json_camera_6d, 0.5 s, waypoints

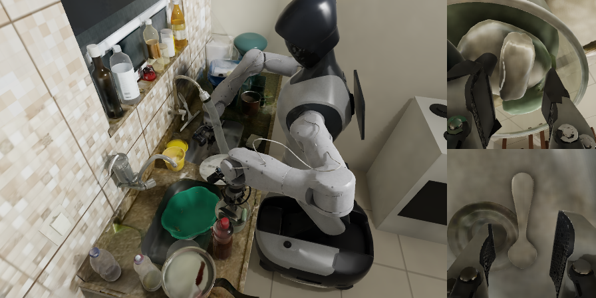R -105 -12 1488, -21 86 47, -81 -42 40, 41. L 46 220 1047, 0 70 72, 74 -48 47, 29. Camera 1129, 1 -71 -71
{"right": {"position": [-0.105, -0.012, 1.488], "rotation": [-0.545, 0.298, -0.784, -0.812, -0.423, 0.403], "gripper": 0.041}, "left": {"position": [0.046, 0.220, 1.047], "rotation": [-0.668, -0.535, 0.517, 0.744, -0.477, 0.468], "gripper": 0.029}}

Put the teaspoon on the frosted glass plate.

{"right": {"position": [-0.103, -0.009, 1.488], "rotation": [-0.543, 0.300, -0.785, -0.814, -0.418, 0.403], "gripper": 0.042}, "left": {"position": [0.047, 0.186, 1.013], "rotation": [-0.661, -0.632, 0.405, 0.742, -0.472, 0.475], "gripper": 0.030}}
